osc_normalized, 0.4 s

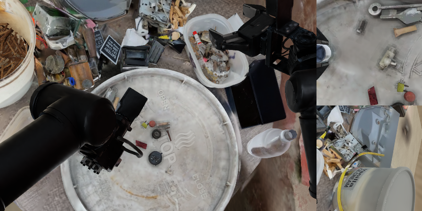R 459 -337 184, 79 22 -57, 28 -96 1, 107. L 289 22 31, 0 0 -100, -82 -57 0, 28. Camera 208 130 864, 16 -33 -93, -40 -88 24

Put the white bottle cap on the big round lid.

[0.000, 0.000, 0.000, 0.000, 0.000, 0.000, -1.00, 0.000, 0.003, -0.003, -0.002, 0.004, 0.002, 1.00]
